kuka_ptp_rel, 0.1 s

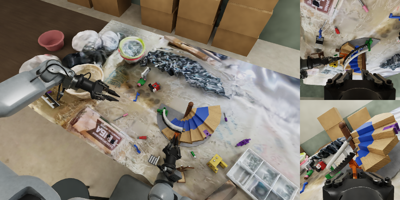R joints -31 53 -54 116 58 29 69, 485 -16 74, 95 16 -27, 1 -88 -47, 11. L joints 100 9 -58 -92 115 -2 -62, 470 293 247, 27 -78 -56, 94 33 0, 23. Camera 135 -39 949, 47 23 -85, 44 -90 0

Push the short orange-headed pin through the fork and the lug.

R: PTP_REL {A1 0.02, A2 -0.15, A3 0.00, A4 0.12, A5 0.39, A6 -0.08, A7 -0.24}
R: GRIP(0.0)
L: GRIP(24.1)
